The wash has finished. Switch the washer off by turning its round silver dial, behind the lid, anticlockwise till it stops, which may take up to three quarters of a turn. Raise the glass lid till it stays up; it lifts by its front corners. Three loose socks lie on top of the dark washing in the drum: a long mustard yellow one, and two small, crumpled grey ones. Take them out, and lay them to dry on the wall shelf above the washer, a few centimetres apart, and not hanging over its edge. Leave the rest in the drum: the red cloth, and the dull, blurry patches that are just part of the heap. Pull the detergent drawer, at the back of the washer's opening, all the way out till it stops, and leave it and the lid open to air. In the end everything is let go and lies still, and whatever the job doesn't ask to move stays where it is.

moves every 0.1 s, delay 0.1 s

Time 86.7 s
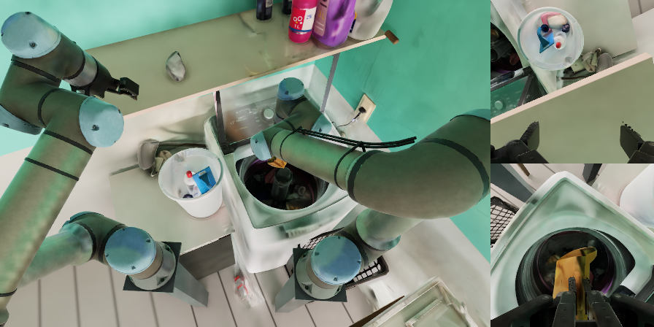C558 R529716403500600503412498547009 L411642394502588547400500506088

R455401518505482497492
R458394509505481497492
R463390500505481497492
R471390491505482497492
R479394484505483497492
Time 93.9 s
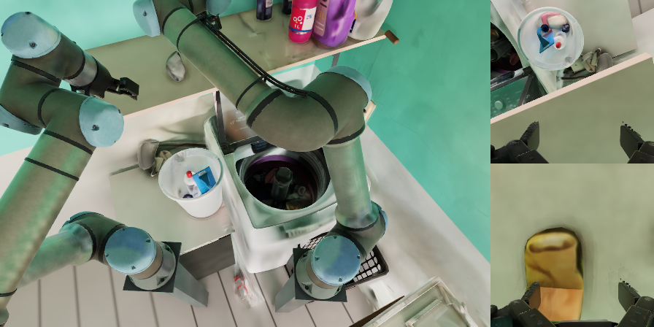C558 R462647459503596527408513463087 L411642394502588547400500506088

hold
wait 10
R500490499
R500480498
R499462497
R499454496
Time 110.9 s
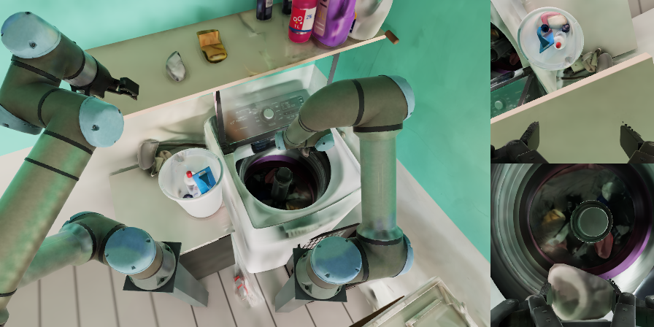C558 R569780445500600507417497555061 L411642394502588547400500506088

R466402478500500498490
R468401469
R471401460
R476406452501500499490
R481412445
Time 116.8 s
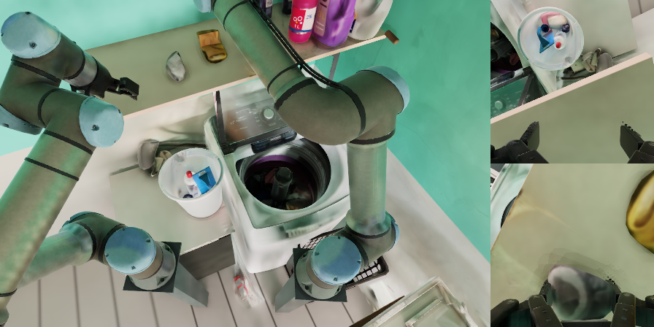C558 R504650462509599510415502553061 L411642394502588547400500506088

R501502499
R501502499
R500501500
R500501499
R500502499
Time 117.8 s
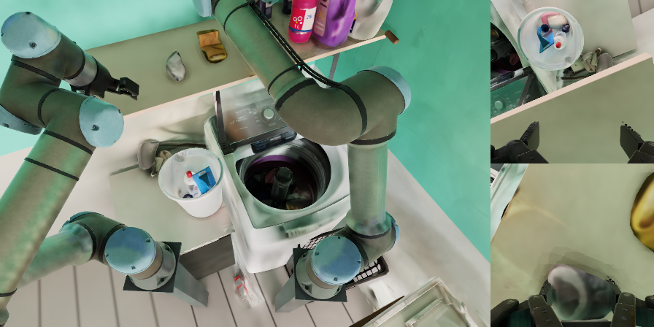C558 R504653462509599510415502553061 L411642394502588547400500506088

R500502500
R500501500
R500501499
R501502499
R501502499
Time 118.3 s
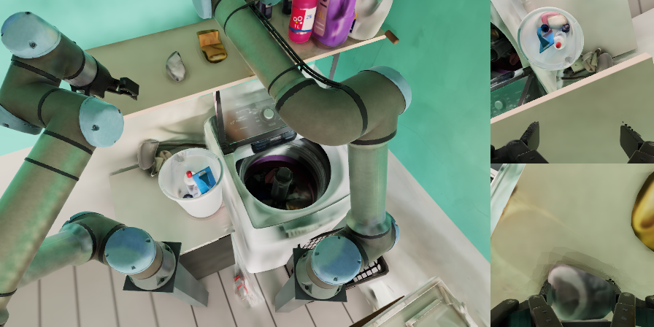C558 R504654462509599510415502553061 L411642394502588547400500506088

R500500500
hold
R500499500
hold
R500499500500500500527
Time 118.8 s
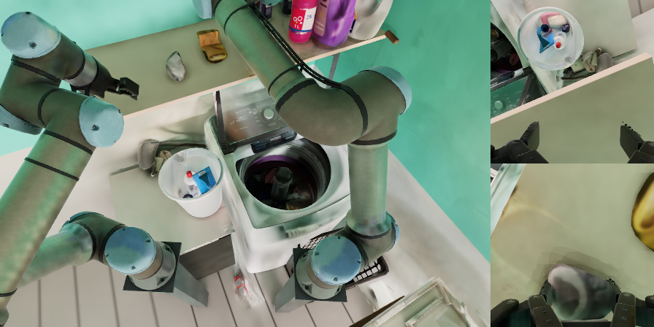C558 R504654462509599510415502553061 L411642394502588547400500506088

R500500500500500500527
R500500500500500500527
R500500500500500500521
R500500500500500500507
hold
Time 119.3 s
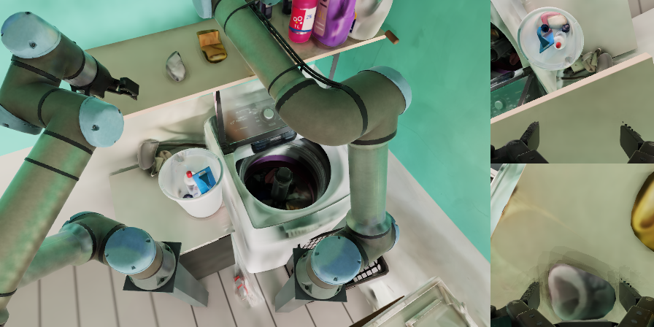C558 R504654462509599510415502553088 L411642394502588547400500506088

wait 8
R500490499
R499481499
R499462499
R498453498
R498465498
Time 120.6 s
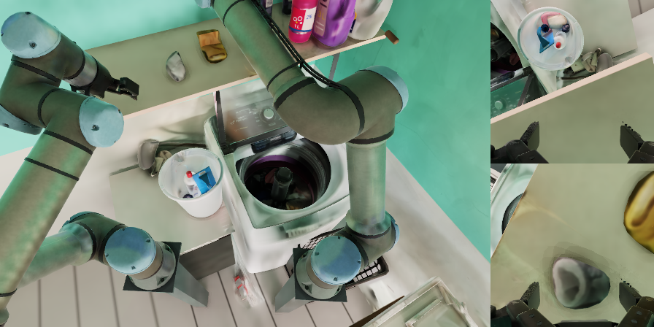C558 R504645462509599510415502553088 L411642394502588547400500506088

R498486499
hold
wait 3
R501496494
R506489478
R513479455
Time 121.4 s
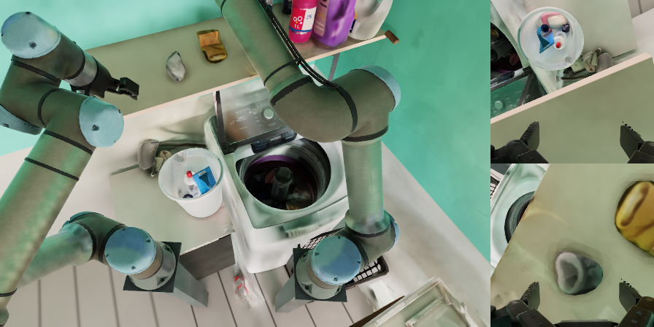C558 R503639461509599510415502553088 L411642394502588547400500506088

R521473433
R528473419
R534480411
R538488412
R537496420
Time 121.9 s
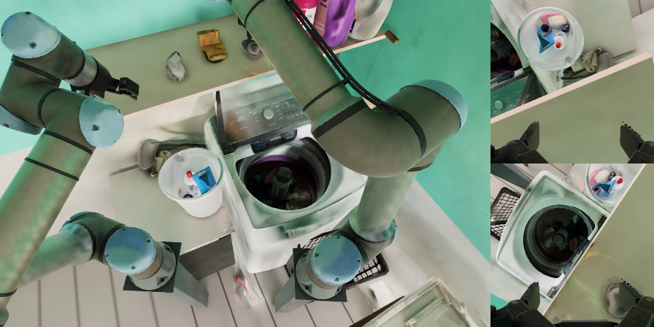C558 R514629428509599510415503553088 L411642394502588547400500506088

R531502437
R521504460
R510502482
R503500495
hold
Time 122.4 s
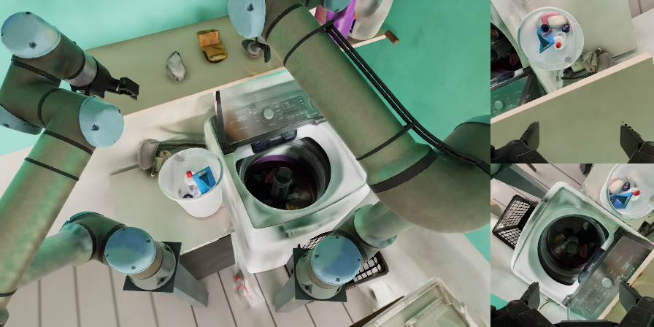C558 R524629407509599510415502553088 L411642394502588547400500506088

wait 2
R500501501
R500505502500498500500
R501510505500495500500
R502516507500492500500
R503520509500490501500
R503526510499488501500
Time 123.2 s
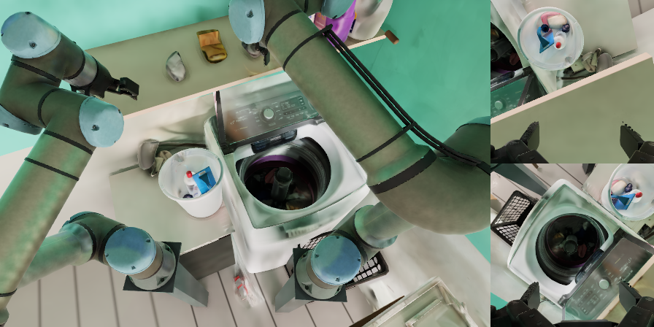C558 R524633408508599511412502547088 L411642394502588547400500506088

R505531512499485501500
R506535512500483500500
R508539512500482500500
R510541511501481500500
R512545511501479500500
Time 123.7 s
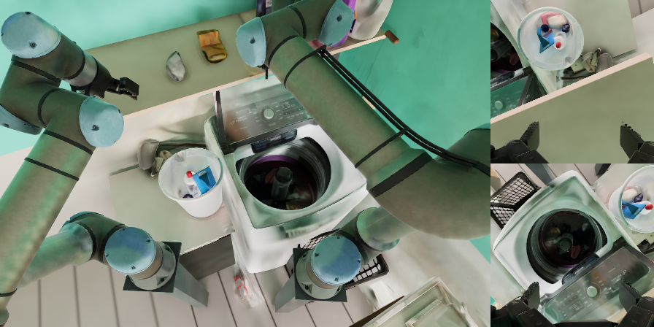C558 R527648413505599512403502524088 L411642394502588547400500506088

R514548509501477500500
R517549508501476500500
R519550505502476500500
R520550503503476499500
R522551499503476499500
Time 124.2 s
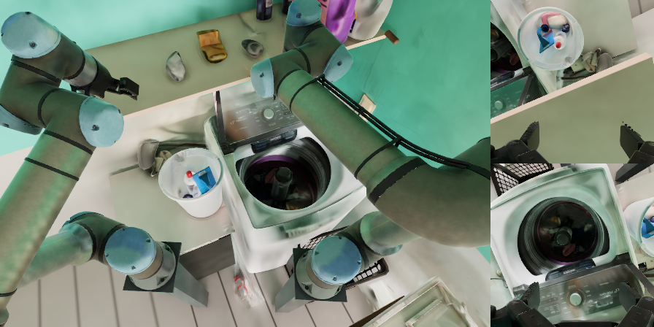C558 R534670417500599516401502488088 L411642394502588547400500506088

R523550497503475499500
R525550493503475498500
R524547491504476498500
R525546488504477497500
R525543486504477498500
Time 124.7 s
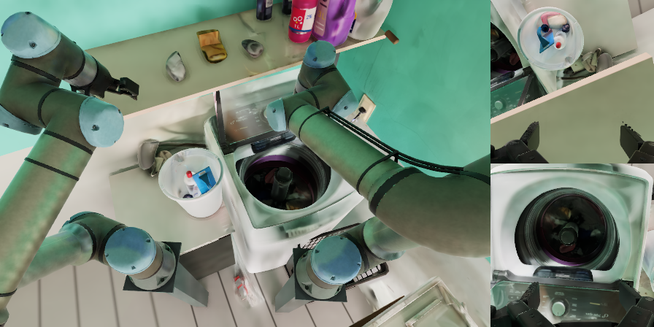C558 R543691415497598519411506455088 L411642394502588547400500506088

R524541484504478497500
R523537482504479497500
R521534482504481497500
R520530482504482497500
R518526482503484498500
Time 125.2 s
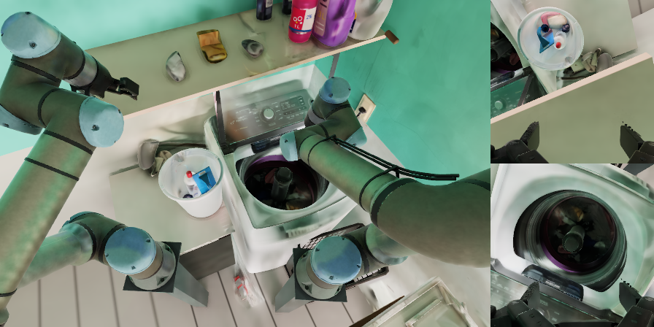C558 R555710406493597524434514426088 L411642394502588547400500506088

R516522483503486497500
R513518485503488498500
R510515488503491498500
R508510491502493499500
R505506494501496499500
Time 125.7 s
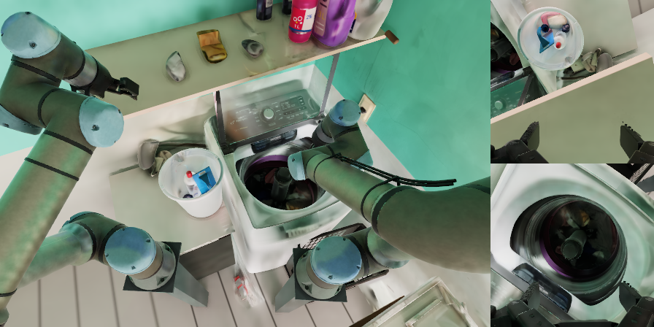C558 R561719400492596527450520416088 L411642394502588547400500506088

R503502497
hold
hold
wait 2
R499501504500499500500
R495504513501496499500
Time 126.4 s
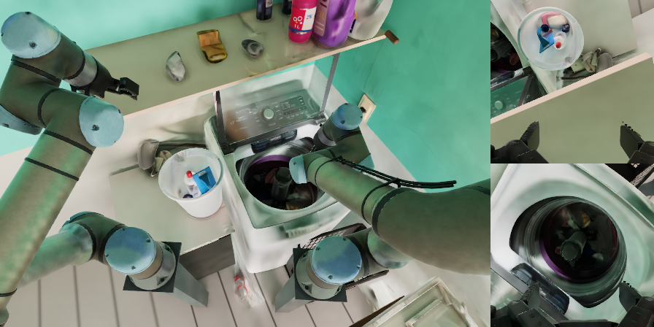C558 R562720398492596528453521414088 L411642394502588547400500506088

R490508527502491499500
R485515540503487498500
R482522551503483497500
R479532558504480495500
R478541562505477495500
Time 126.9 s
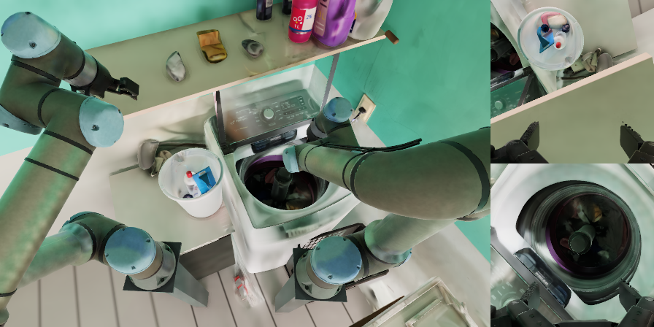C558 R557726414490595530469525408088 L411642394502588547400500506088

R477552562506476495500
R478560560506476494500
R480568555506476494500
R482571548506477494500
R484572539506478494500
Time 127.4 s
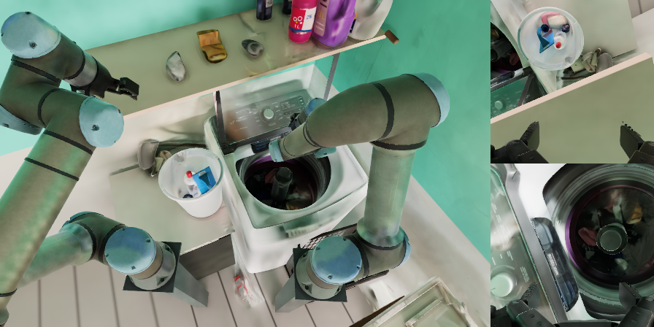C558 R548751441487593534507535407088 L411642394502588547400500506088

R488567530505481494500
R491559521504484495500
R494546514503488497500
R496530507502492498500
R498513503501496499500
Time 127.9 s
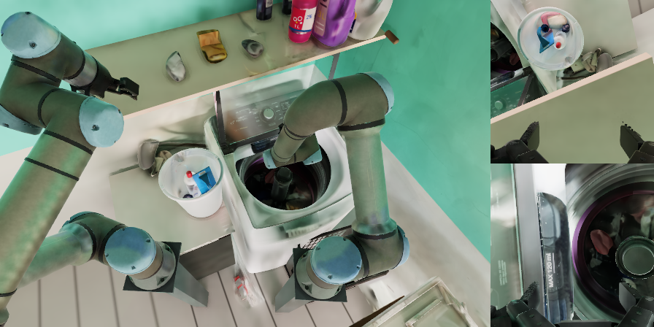C558 R544776452485592537532540414088 L411642394502588547400500506088

R499504500
hold
hold
hold
R497505504500500500476
R495509508500500501476
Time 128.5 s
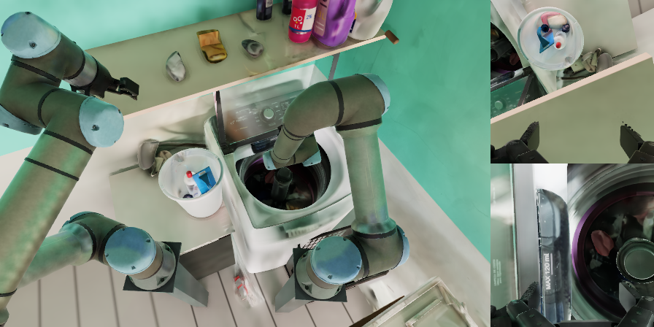C558 R544779453484592537536540416088 L411642394502588547400500506088

R494511511500500501477
R496508507500500500493
R498507506
R498507506
R497508507
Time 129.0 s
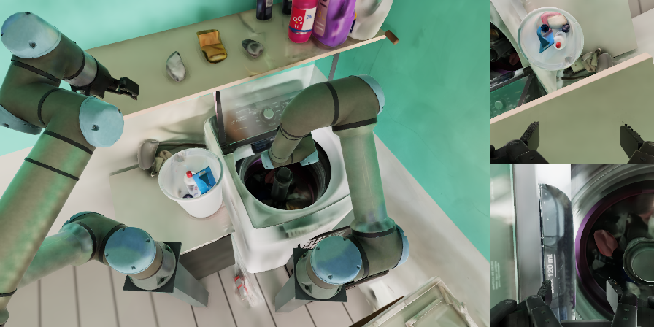C558 R542783457484591537536541416064 L411642394502588547400500506088

R497507507
R497507506
R497506506
R497506504
R498505504
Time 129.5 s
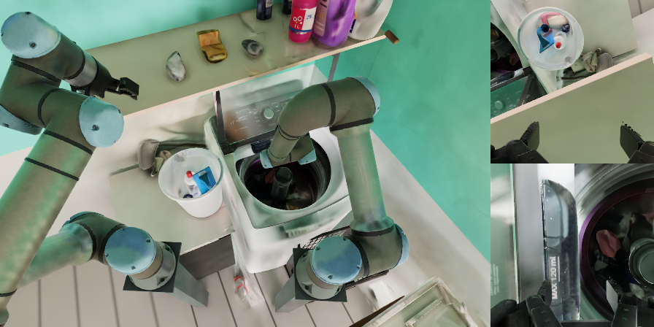C558 R541786460484591537536541416064 L411642394502588547400500506088

R498505504
R498504504
R498504503
R499504502
R499504502
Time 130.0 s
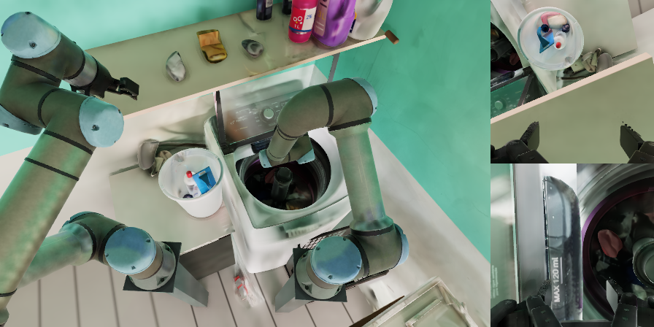C558 R540788461484591537536541416064 L411642394502588547400500506088

R499503502
R499503503
R499503502
R499503502
R499502501
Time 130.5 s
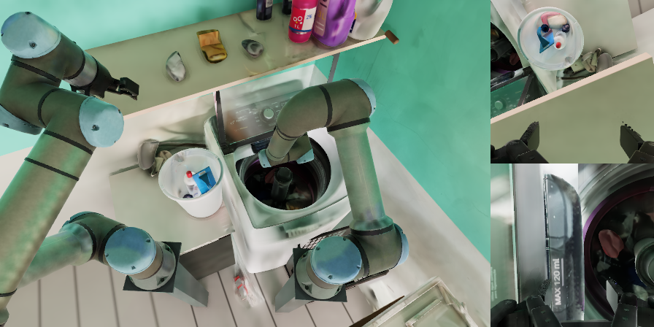C558 R540789462484591537536541416064 L411642394502588547400500506088

R499502502
R499503502
R499503502
R499503502
R499502501
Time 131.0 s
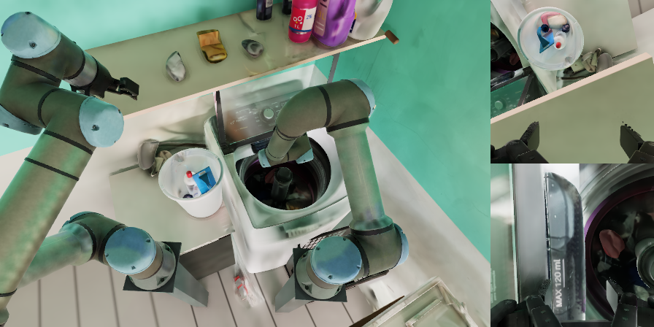C558 R539790463484591537536541416064 L411642394502588547400500506088

R499502502
R499502501
R499502501
hold
hold
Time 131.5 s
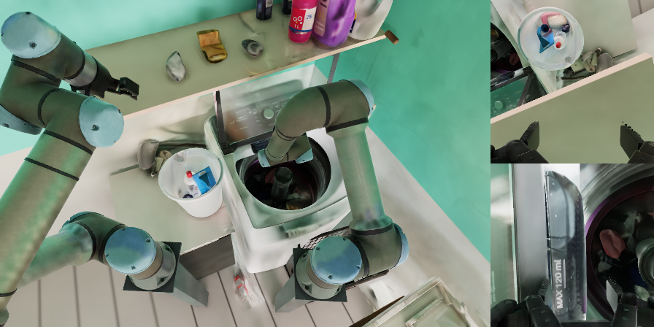C558 R539790464484591537536540416064 L411642394502588547400500506088

hold
R500501500
R500502500
R501503500
R501503500
R501503501
hold
R501502501
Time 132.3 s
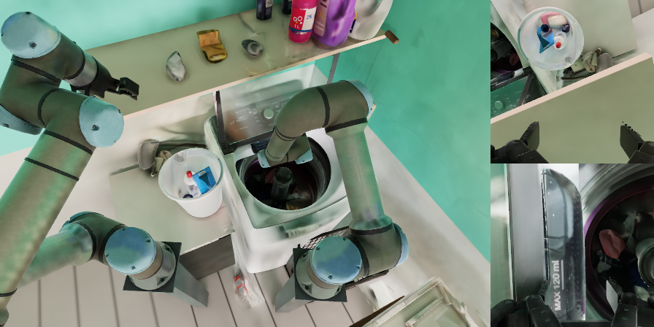C558 R539792464484592537536540416064 L411642394502588547400500506088

R501502500
R501502500
R501502500
R500502500
R500503500
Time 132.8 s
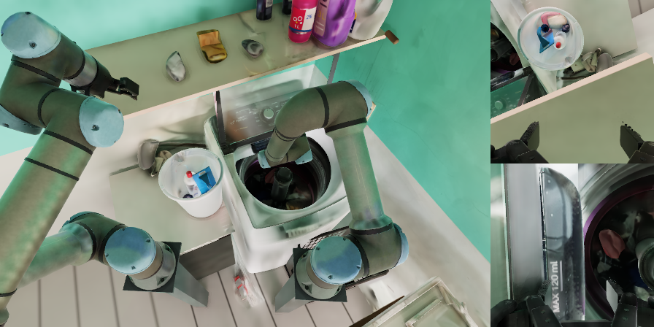C558 R539793464484592537536540416064 L411642394502588547400500506088

R500500500
hold
R500499499
R500498499
R500497500
R500497500
